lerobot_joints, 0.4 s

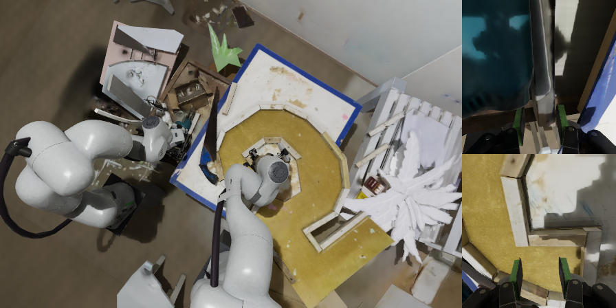R joints 21 5 -5 -141 20 151 26, 484 -157 192, 7 18 -98, -43 -88 -19, 46. L joints 12 19 -26 -156 -31 161 12, 308 189 43, -22 -26 -94, 13 -96 23, 42. Camera 377 -93 1359, 7 4 -100, 53 -85 0
{"right_j1.pos": 21.1, "right_j2.pos": 5.0, "right_j3.pos": -5.3, "right_j4.pos": -140.8, "right_j5.pos": 19.7, "right_j6.pos": 150.7, "right_j7.pos": 25.7, "right_grip.pos": 53, "left_j1.pos": 12.2, "left_j2.pos": 18.8, "left_j3.pos": -25.7, "left_j4.pos": -156.4, "left_j5.pos": -30.6, "left_j6.pos": 161.0, "left_j7.pos": 12.4, "left_grip.pos": 47}

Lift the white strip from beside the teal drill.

{"right_j1.pos": 24.8, "right_j2.pos": 12.6, "right_j3.pos": -4.4, "right_j4.pos": -130.3, "right_j5.pos": 11.6, "right_j6.pos": 148.7, "right_j7.pos": 28.7, "right_grip.pos": 53, "left_j1.pos": 11.7, "left_j2.pos": 21.1, "left_j3.pos": -24.5, "left_j4.pos": -155.0, "left_j5.pos": -31.1, "left_j6.pos": 161.7, "left_j7.pos": 14.3, "left_grip.pos": 48}
